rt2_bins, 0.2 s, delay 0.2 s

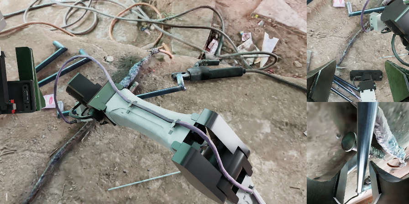R 371 89 45, 43 -1 -90, 89 17 42, 38. L 269 270 317, 47 -1 -88, -2 -100 0, 87. Camera 87 29 696, 39 -3 -92, -8 -100 0

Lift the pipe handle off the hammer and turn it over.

0 128 128 128 128 128 128 144 128 128 128 128 128 128 0
